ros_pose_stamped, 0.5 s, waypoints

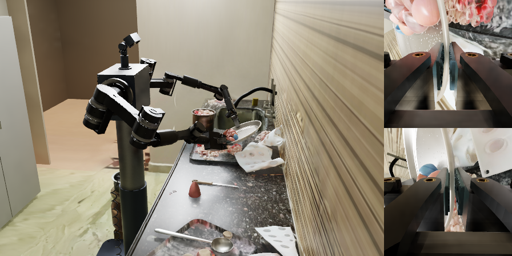R 542 67 123, 58 74 -35, 14 -52 -85, 6. L 589 340 130, 28 -83 -48, 37 55 -75, 5. Camera 522 -1713 857, -10 93 -34, 99 11 0
right_pose: {position: {x: 0.5418, y: 0.0671, z: 0.1229}, orientation: {x: -0.818, y: 0.090, z: -0.298, w: 0.484}}
right_gripper: {position: 0.0057}
left_pose: {position: {x: 0.5892, y: 0.3398, z: 0.1295}, orientation: {x: 0.099, y: 0.855, z: -0.462, w: 0.216}}
left_gripper: {position: 0.0054}

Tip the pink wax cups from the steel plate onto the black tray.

right_pose: {position: {x: 0.5605, y: 0.0663, z: 0.1229}, orientation: {x: -0.802, y: 0.063, z: -0.358, w: 0.474}}
right_gripper: {position: 0.0000}
left_pose: {position: {x: 0.6116, y: 0.3377, z: 0.1314}, orientation: {x: 0.135, y: 0.832, z: -0.465, w: 0.269}}
left_gripper: {position: 0.0000}
